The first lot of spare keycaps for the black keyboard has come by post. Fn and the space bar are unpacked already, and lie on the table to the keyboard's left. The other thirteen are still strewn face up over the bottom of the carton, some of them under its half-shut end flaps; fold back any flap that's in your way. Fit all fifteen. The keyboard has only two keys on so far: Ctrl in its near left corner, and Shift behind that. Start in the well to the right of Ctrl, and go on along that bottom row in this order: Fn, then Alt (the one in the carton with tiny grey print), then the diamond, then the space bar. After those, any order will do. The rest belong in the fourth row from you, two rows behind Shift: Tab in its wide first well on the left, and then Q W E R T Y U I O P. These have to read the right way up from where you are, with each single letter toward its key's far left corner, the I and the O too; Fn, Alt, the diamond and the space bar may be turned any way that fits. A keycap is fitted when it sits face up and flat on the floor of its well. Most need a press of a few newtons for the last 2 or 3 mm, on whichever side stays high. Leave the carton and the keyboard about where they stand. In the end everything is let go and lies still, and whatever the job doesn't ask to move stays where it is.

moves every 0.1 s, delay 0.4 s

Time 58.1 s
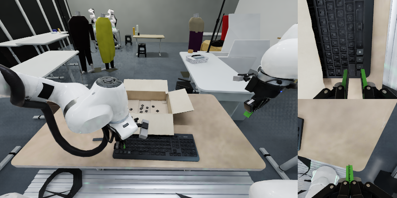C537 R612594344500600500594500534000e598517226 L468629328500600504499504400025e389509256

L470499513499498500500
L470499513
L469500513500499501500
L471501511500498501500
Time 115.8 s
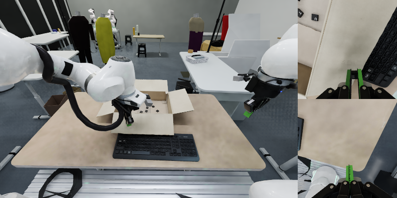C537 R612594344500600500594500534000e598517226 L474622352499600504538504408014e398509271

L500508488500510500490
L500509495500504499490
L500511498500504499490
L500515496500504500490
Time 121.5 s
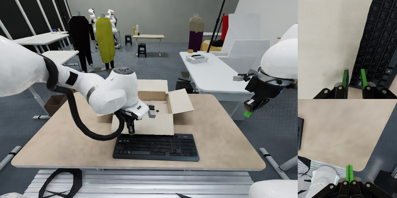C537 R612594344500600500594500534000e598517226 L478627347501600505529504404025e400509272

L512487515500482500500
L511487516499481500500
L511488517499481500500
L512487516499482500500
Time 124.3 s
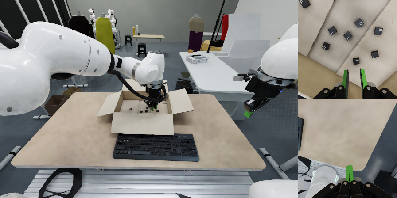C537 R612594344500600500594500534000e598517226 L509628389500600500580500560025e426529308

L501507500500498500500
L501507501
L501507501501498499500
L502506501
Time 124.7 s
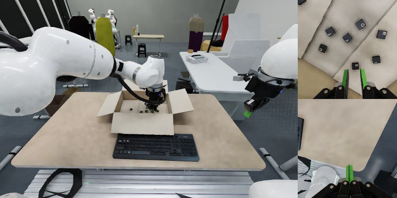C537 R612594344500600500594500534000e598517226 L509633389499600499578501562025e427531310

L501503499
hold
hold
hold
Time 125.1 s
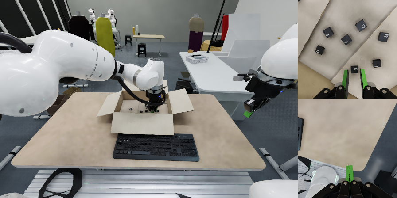C537 R612594344500600500594500534000e598517226 L509636390500600500577500564025e428532310

L500502500
L500505500
L501508500500499500500
L501509500
L501508499
L500505500
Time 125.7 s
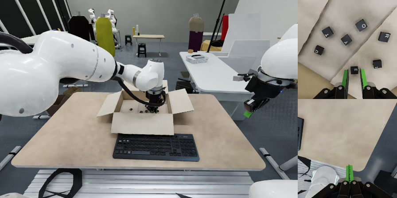C537 R612594344500600500594500534000e598517226 L509637390500600500576500565025e428532310

L500502500
hold
hold
hold
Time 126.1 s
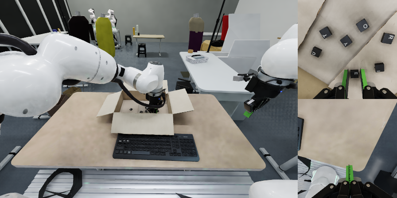C537 R612594344500600500594500534000e598517226 L509640389500600500576500565025e428533311

L501501500499499500500
L502502499
L502501499
hold
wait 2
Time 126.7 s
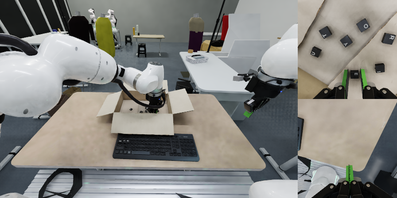C537 R612594344500600500594500534000e598517226 L510641389500600500575500566025e429533311

hold
L500500500500500501475
L500500500500500501475
L500501501500500500478
L499501501500500500486
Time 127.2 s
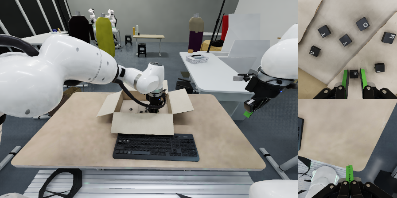C537 R612594344500600500594500534000e598517226 L510641389500600499575500566025e429533311

L500500501500500500486
L500500500500500500486
L500477499
L499454497500498500490
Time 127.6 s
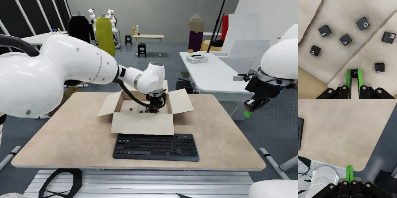C537 R612594344500600500594500534000e598517226 L510641389500600499575501566014e429533311

L494438491500492500490
L491444486501488501490
L485462476501485500490
L481470467501483500490
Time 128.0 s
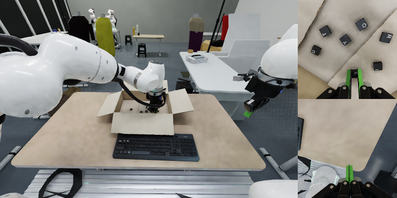C537 R612594344500600500594500534000e598517226 L510636390500600500575500566014e428532310

L477484464501485500490
L480496468501488499490
L482506470501489499490
L488503482501494499490
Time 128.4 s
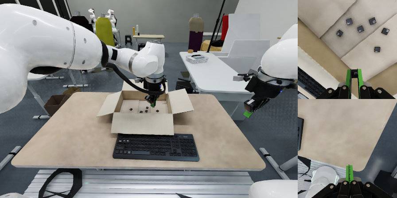C537 R612594344500600500594500534000e598517226 L506614383500600501561500580014e421522300

L488503481501494500490
L485510477501490500490
L481516469501489500490
L488507481502494499490
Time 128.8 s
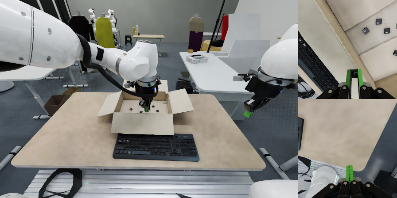C537 R612594344500600500594500534000e598517226 L498612370500600502546498589014e412514289

L489508484501494500490
L487515481501491500490
L482521472501489499490
L489511482502493499490
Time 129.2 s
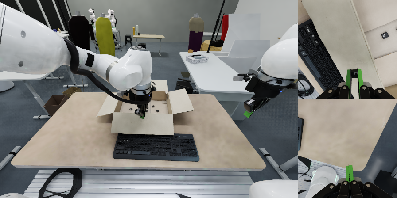C537 R612594344500600500594500534000e598517226 L492616360500600503534498594014e407511282

L490510483501494500490
L488514480501491500490
L484518474501491499490
L488511482502494499490
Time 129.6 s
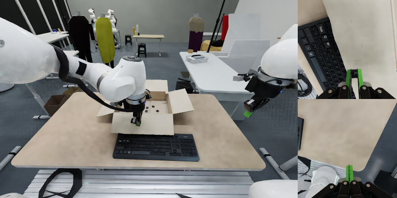C537 R612594344500600500594500534000e598517226 L486622352500600504522497597014e402510277

L494511490501496500490
L497514494500497500490
L496516495500497500490
L497512496
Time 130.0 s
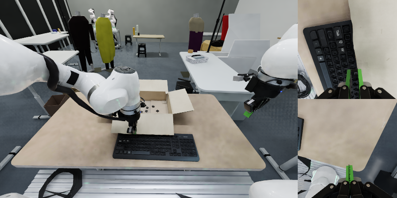C537 R612594344500600500594500534000e598517226 L481628344500600505511496599014e399509273

L498508496501499499490
L498507497501498499490
L497507497
L498506497
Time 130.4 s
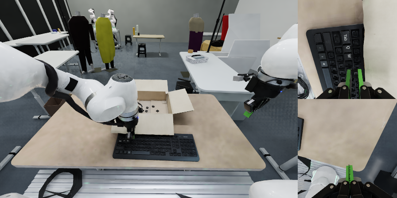C537 R612594344500600500594500534000e598517226 L479633341500600504506496600014e398509272

L498506497500499500490
L498507497
L499504499
hold
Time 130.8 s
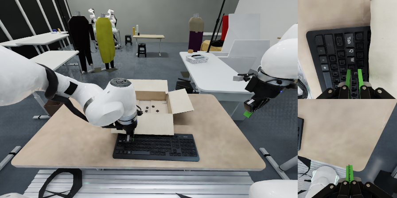C537 R612594344500600500594500534000e598517226 L478636340500600505504495600014e399509272

hold
hold
L501501500
L501502500
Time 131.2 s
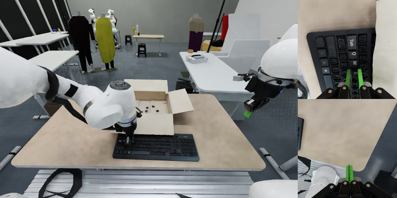C537 R612594344500600500594500534000e598517226 L478638339500600505504495600014e399509273

L501503500
L500504501
L500504501
L500505501
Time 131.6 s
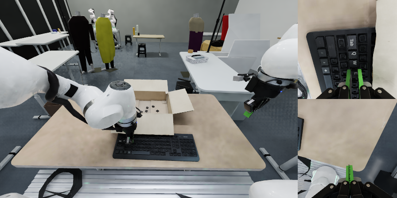C537 R612594344500600500594500534000e598517226 L478638339500600505504495600014e399509273

L500503500
L500502500
hold
hold
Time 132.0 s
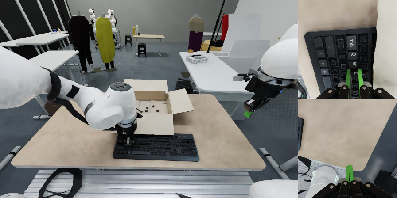C537 R612594344500600500594500534000e598517226 L478639339500600505504495600014e400509273

hold
L499499500501499500514
L500498500501499500508
L499495500500500500508
L499493500
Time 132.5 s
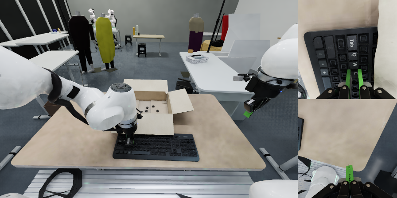C537 R612594344500600500594500534000e598517226 L478640339500600505504495600014e400509274

L499494499
L500497498
L500500498
L500500498
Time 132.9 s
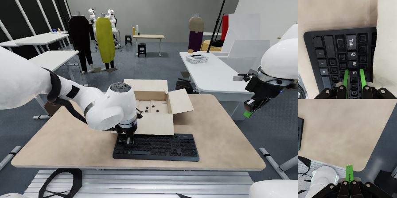C537 R612594344500600500594500534000e598517226 L478639340500600506503494600022e400509273

hold
hold
hold
L500500499500500500478
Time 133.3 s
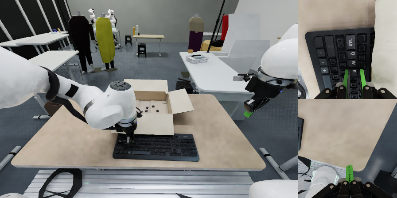C537 R612594344500600500594500534000e598517226 L478638340500600506503494600022e399509273

L499500500500500500478
L499503500500500500481
L499505500500500500492
L500507501
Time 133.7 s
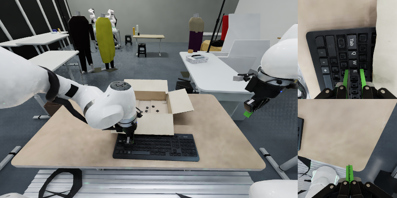C537 R612594344500600500594500534000e598517226 L478638339500600505503495600020e399509273

L501507502
L500505502
L500503501
L500503501
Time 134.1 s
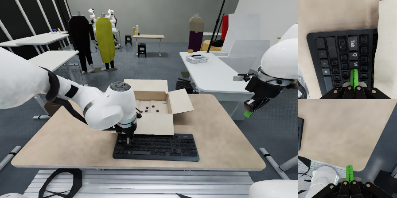C537 R612594344500600500594500534000e598517226 L478639339500600505503495600000e399509273

L500503501
L500503501
L500503501
L500502501
L500502501
L503481509500504500525
L506460517500507501525
L511452530499512501522
L514461536499516502512
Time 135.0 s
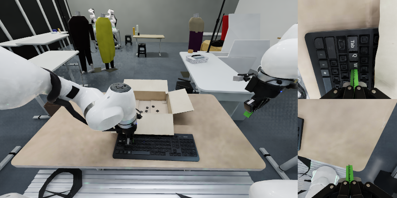C537 R612594344500600500594500534000e598517226 L478640339500600505503495600000e400509273

L517473542498517501500
L517471542498518501500
L515473536499515501500
L513481530499513501500
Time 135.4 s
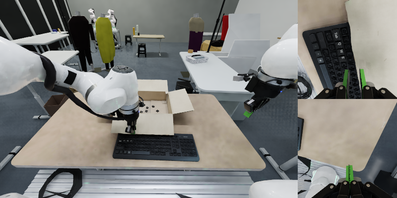C537 R612594344500600500594500534000e598517226 L481625348501600505518495598024e398509273

L513488527499512501500
L512492531499511501500
L512495533499512501500
L514499534499512501500
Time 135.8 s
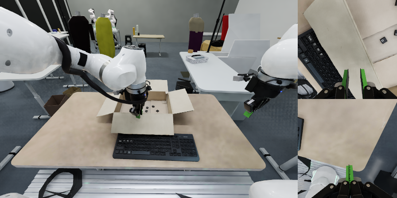C537 R612594344500600500594500534000e598517226 L488614364501600504541496591025e405511282

L514503533499512501500
L513505532499512501500
L512509532499511501500
L512512531499511501500
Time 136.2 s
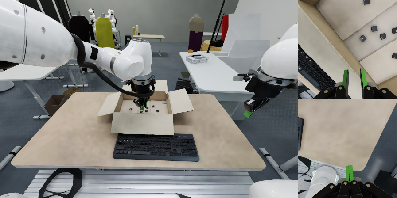C537 R612594344500600500594500534000e598517226 L494612376500600503557497582025e412515291

L512514530499512500500
L512515529499512500500
L507508518499506500500
L508508518500506501500
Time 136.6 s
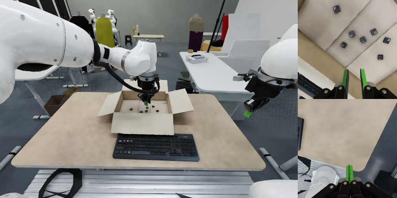C537 R612594344500600500594500534000e598517226 L499616389500600502571499571025e420522302

L510511522500510500500
L512517528499511500500
L508513520499507500500
L505508510500504500500
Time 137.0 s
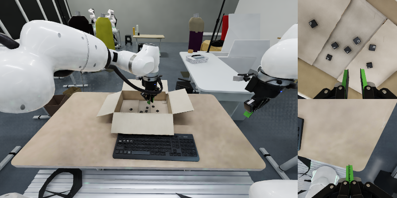C537 R612594344500600500594500534000e598517226 L503621399500600501580500560025e426531311

L502509504
L502515506500502501500
L503514508
L502507506500502500500
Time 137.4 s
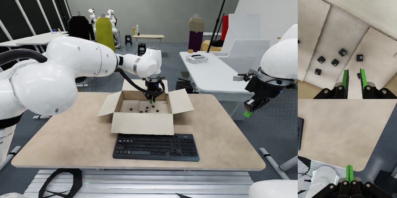C537 R612594344500600500594500534000e598517226 L507628408500600500587500549025e430541318

L501504504
L501505503
L502506504500501500500
L502506503
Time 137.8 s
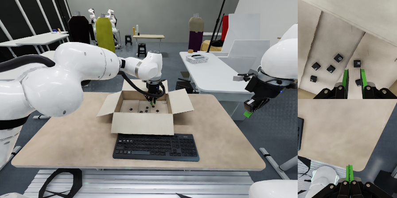C537 R612594344500600500594500534000e598517226 L508633410500600500588500547025e431544320

L502505504500501500500
L501503503
L500500502
L499498501
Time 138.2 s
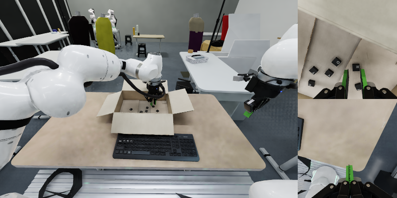C537 R612594344500600500594500534000e598517226 L508636411500600500589500545025e432546321

L499498500
hold
hold
L500502500
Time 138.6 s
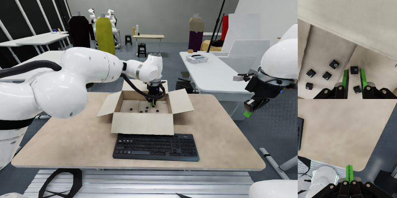C537 R612594344500600500594500534000e598517226 L509637411500600500590500544025e432547322

L500505500
L500508500
L501509500
L501508500
L501506501
L501503501
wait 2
